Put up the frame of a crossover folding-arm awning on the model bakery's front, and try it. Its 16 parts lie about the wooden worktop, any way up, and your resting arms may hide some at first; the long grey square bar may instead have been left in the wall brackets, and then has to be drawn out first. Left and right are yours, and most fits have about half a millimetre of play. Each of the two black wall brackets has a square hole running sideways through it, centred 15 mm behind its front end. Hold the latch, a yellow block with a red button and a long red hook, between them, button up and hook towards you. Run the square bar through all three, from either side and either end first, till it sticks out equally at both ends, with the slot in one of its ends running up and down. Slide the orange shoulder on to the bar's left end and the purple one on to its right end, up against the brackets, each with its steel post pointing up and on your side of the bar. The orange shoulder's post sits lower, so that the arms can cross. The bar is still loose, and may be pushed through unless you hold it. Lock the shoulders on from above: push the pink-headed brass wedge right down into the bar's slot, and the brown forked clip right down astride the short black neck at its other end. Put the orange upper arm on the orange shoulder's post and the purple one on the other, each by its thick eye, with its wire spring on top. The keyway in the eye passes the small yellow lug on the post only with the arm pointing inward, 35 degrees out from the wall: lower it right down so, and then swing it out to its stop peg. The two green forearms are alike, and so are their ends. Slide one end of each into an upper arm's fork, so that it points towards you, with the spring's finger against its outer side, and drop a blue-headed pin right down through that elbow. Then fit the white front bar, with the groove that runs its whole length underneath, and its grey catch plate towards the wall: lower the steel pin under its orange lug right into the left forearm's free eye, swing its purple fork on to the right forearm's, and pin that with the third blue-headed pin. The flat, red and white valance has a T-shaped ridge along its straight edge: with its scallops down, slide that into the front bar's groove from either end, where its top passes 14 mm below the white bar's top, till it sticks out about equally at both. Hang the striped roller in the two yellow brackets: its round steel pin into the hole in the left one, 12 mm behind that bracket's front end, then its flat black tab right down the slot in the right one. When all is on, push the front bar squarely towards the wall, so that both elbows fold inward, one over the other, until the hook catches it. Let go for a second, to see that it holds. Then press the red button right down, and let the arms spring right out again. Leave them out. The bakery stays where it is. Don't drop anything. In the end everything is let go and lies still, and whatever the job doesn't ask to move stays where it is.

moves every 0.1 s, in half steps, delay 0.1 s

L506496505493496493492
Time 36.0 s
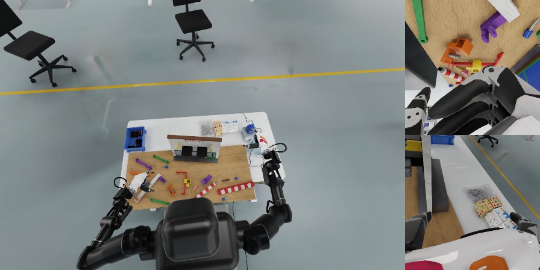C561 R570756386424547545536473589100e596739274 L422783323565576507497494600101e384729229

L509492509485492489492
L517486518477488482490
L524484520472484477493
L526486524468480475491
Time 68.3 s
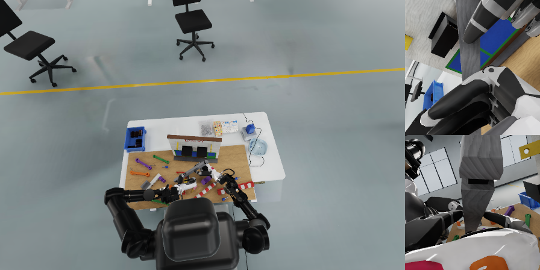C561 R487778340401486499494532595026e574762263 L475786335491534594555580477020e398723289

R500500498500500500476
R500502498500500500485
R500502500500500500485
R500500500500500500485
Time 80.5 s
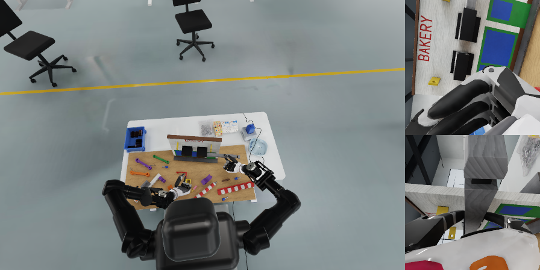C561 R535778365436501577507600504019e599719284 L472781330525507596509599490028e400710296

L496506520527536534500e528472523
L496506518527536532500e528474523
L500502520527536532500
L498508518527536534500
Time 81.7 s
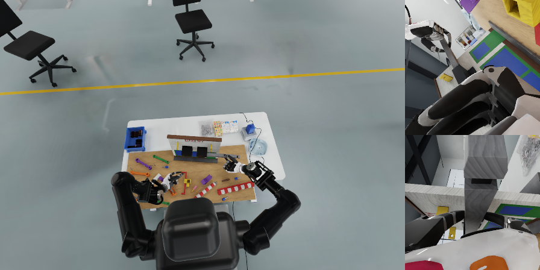C561 R535778365436501577507600504019e599719284 L465792338587509549459568560028e411704303

L501514516527536534500e490514495
L481524514525532534500
L487522515525534534500
L499516516527536534500
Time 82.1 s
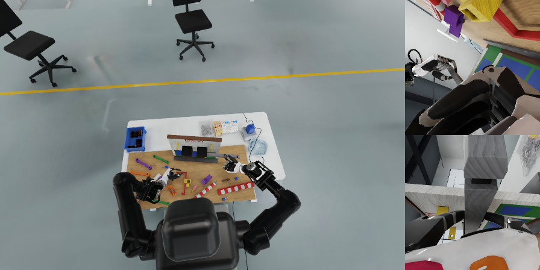C561 R535778365436501577507600504019e599719284 L463796341593525528464544582025e412705303

L503514516527536532500e504512500
L501518516527536532500e498516498
L483528515525532534500
L493528513525534534500
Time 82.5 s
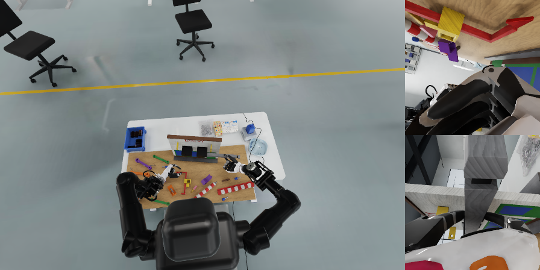C561 R535778365436501577507600504019e599719284 L461799344589545510480519596025e415707304

L503526514523536532500
L505526514523534530500e512520501
L505526514522530526500e500526496
L491534509516522521500
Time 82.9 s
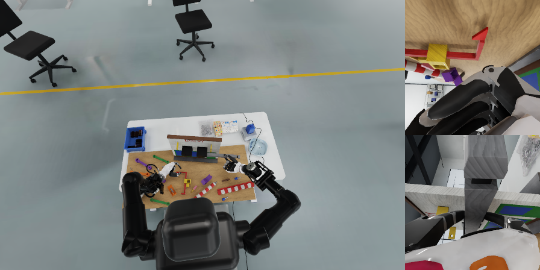C561 R535778365436501577507600504019e599719284 L461805347577564498503499600025e420710305

L495536506511514515500
L506536503507512509500
L506524497504506504500e497526492
L506510497e491512493
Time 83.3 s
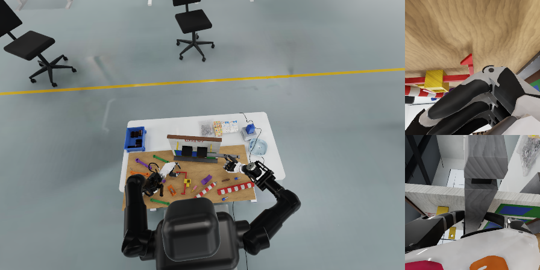C561 R535778365436501577507600504019e599719284 L460811349570572496514492599025e421716304

L494504499
L496500500
hold
hold
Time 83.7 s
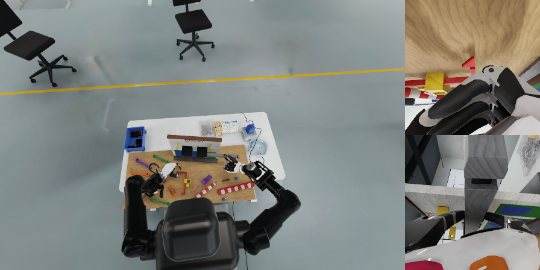C561 R535778365436501577507600504019e599719284 L460812349569572496514492599025e420718303

hold
L502512502
L502524502
L504524498
L504524496
L504524498e487530485
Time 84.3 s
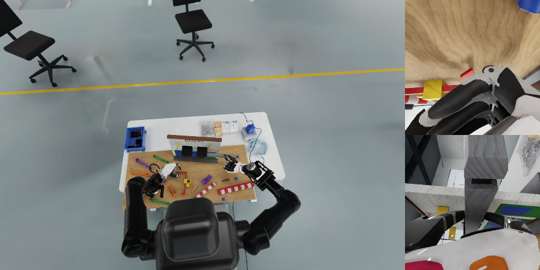C561 R535778365436501577507600504019e599719284 L459815349569572496514492599024e421720303

L504524496e485530483
L490526495
L496522498
L504512498498502500492
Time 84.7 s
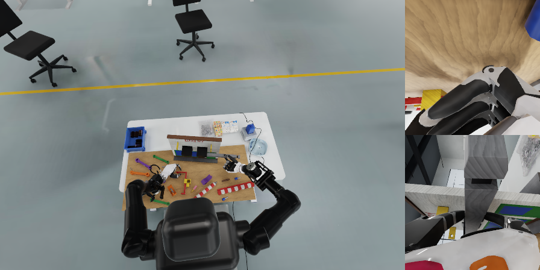C561 R535778365436501577507600504019e599719284 L459820349569572496513492599024e419726300

L504506496498502500492
hold
hold
hold
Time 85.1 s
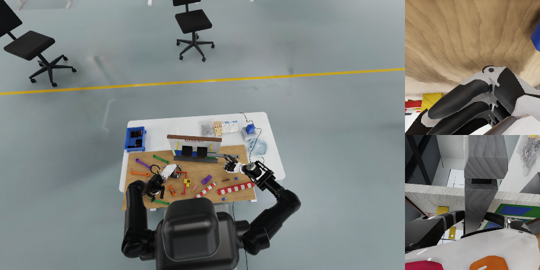C561 R535778365436501577507600504019e599719284 L459821349569572495514493599016e420727300

hold
L502500498500502500494
L502500500500500500494
hold
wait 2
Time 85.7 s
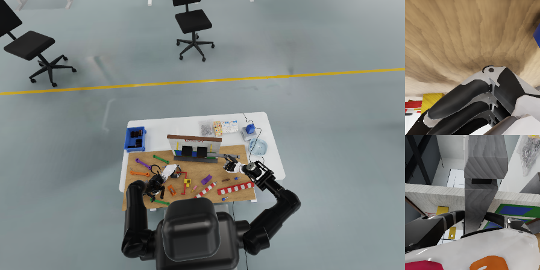C561 R535778365436501577507600504019e599719284 L460821349569572495514493599009e420727300

hold
L500500500500500500494
L500500500500500500494
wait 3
L500494500
L500490500
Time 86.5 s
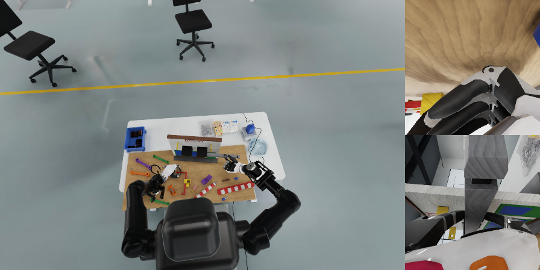C561 R535778365436501577507600504019e599719284 L460821349569572495514493599006e419727300

L498480502e478484500
L496472504e474476502
L488470503
L494466503
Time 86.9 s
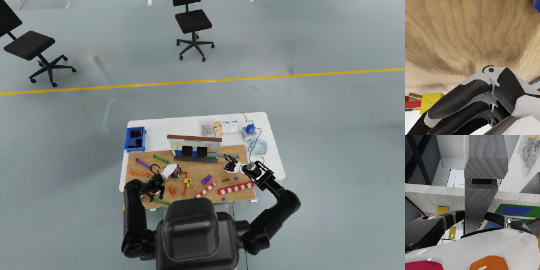C561 R535778365436501577507600504019e599719284 L460817349569572495514493599006e417724300

L496472504
L496484504
L496496502
hold
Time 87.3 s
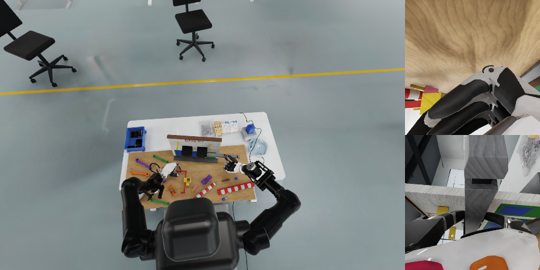C561 R535778365436501577507600504019e599719284 L460813349569572495514493599006e415719301

hold
L498486496496498496498
L501472492491494491498
L503468488481488484498
L503472484474484480498
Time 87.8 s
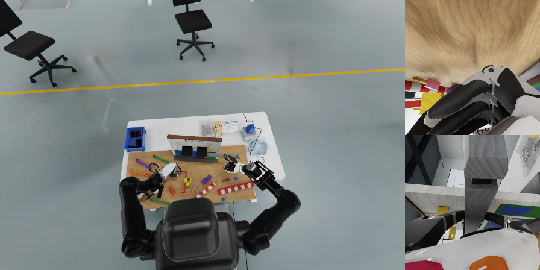C561 R535778365436501577507600504019e599719284 L461810347573568494511498599006e413717301

L504478482468480475498
L505478484466476473498
L507478487464474473498
L509478489464476473498e467494483
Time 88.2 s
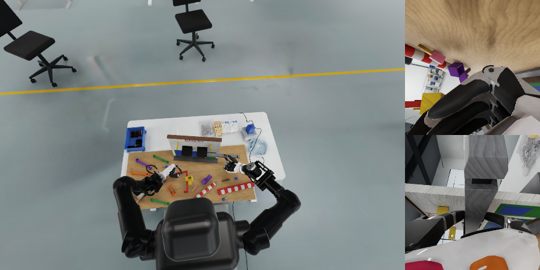C561 R535778365436501577507600504019e599719284 L463806344584554491499518598006e409713300

L511476493466474473498e468496481
L505482490464472475498
L511478491464472475498
L514472497464472475498
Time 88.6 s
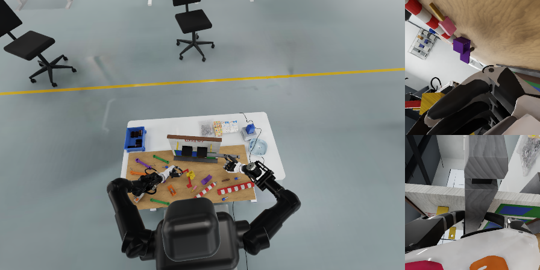C561 R535778365436501577507600504019e599719284 L466801342595532499485547587006e403712297

L516470501466472475498
L516468505468470475498
L519468508468470475498
L519468510468470475498
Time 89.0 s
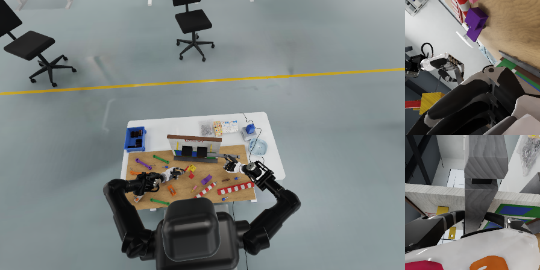C561 R535778365436501577507600504019e599719284 L470795343598515515479571567006e401711296

L523468512468468473498e487512487
L523470512468468475498e487516487
L521480510468468475498
L525478516470466475498
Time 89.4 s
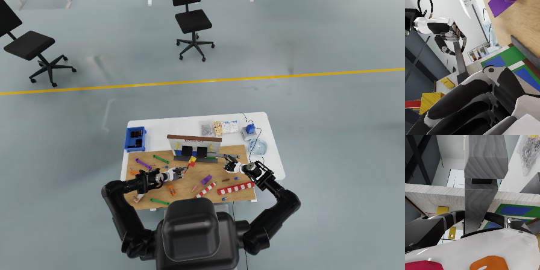C561 R535778365436501577507600504019e599719284 L476787346593502537481588544006e399712294

L529484517472470477498
L533490513476474480498
L529500515481478482498
L527510514485482485498
